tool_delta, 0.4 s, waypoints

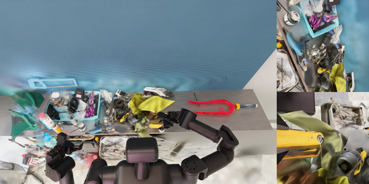R 137 1227 526, -55 83 2, 5 1 100, 32. L -439 1085 380, 32 59 74, 92 0 -40, 107. Camera 1482, -2 82 57, 100 3 0

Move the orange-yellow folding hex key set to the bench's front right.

R374512432502500495468
